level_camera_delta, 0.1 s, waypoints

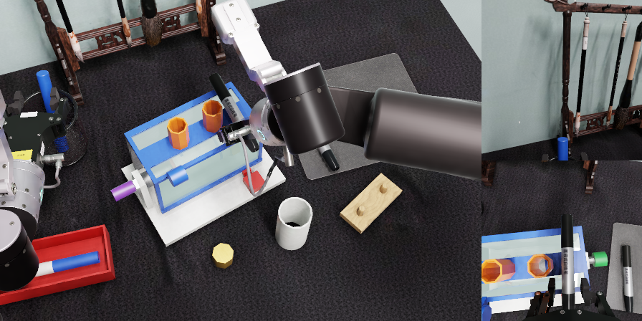R 4 706 438, -24 85 48, 90 1 43, 33. L -283 690 469, -9 25 96, 100 0 10, 42. Camera 840, 0 88 48, 100 0 0

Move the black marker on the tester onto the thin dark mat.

R500502500500500499467 L504500494502504502500
